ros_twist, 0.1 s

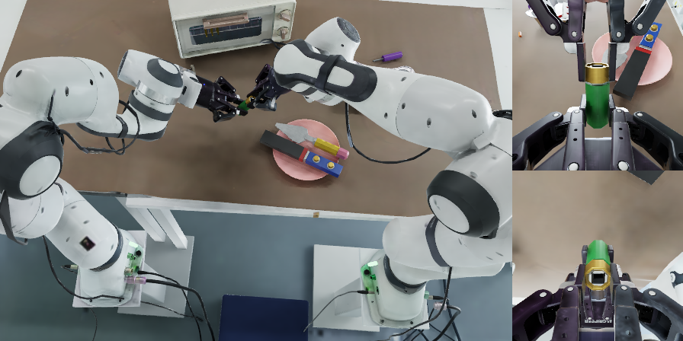R 384 33 145, -4 59 -81, -100 -7 0, 26. L 382 58 106, 6 -81 -58, -100 -7 -1, 26. Camera -223 -1 1111, 38 1 -92, 7 -100 2

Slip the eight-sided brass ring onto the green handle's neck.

right_twist: {linear: {x: 0.001, y: -0.003, z: 0.004}, angular: {x: 0.00, y: 0.00, z: 0.00}}
right_gripper: {position: 0.000}
left_twist: {linear: {x: 0.000, y: 0.000, z: 0.000}, angular: {x: 0.00, y: 0.00, z: 0.00}}
left_gripper: {position: 0.000}
